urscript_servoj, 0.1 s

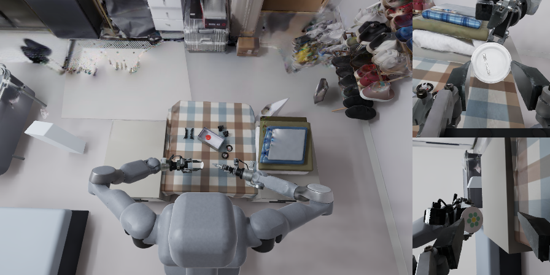R joints -18 28 -73 93 121 -5 -39, 347 -63 247, 31 92 -24, 8 -27 -96, 62. L joints 7 -41 84 -80 -66 -46 38, 340 30 254, 7 -99 -12, -99 -8 12, 43. Camera 63 1 1528, 34 0 -94, 3 -100 1
servoj([-0.3130, 0.4888, -1.2662, 1.6228, 2.1156, -0.0922, -0.6827]) # right
rq_move(77) # right
servoj([0.1146, -0.7170, 1.4709, -1.3918, -1.1554, -0.7941, 0.6709]) # left
rq_move(130) # left

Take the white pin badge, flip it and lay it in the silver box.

servoj([-0.3734, 0.5723, -1.2652, 1.5358, 2.1636, -0.1176, -0.8398]) # right
rq_move(75) # right
servoj([0.3187, -0.7113, 1.1713, -1.2857, -1.1968, -0.8126, 0.9367]) # left
rq_move(165) # left
